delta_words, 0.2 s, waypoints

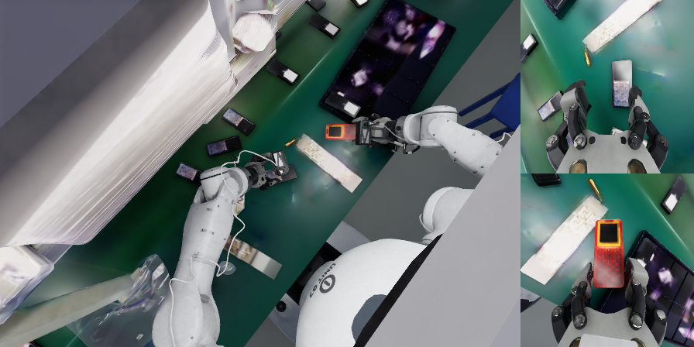R 313 854 313, -62 75 23, 2 -28 96, 55. L 42 867 194, 61 69 38, 30 24 -92, 71. Camera 952, 0 98 20, 100 0 0

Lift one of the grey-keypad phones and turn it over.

R right 69 down 9 away 24 tipnear 4 cw 9 tipleft 4 close 20 L left 2 down 15 near 8 tipnear 5 tipleft 5 open 1
